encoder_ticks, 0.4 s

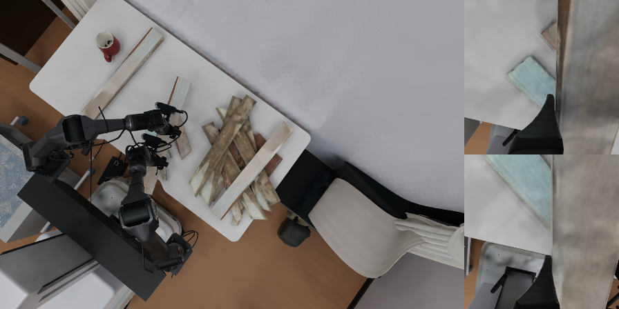R joints 50 122 -72 -2 45 36, 233 -16 126, -1 -2 -100, 30 -95 2, 65. L joints -37 138 -103 2 61 -57, 359 24 123, -2 1 -100, 31 -95 -1, 65. Camera 356 -325 1443, 7 5 -100, 59 -81 0
2621,3438,1229,2022,2558,2461,65,1632,3618,874,2069,2741,1397,65

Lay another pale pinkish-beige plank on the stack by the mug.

2621,3436,1228,2022,2558,2457,24,1631,3610,880,2074,2738,1393,25
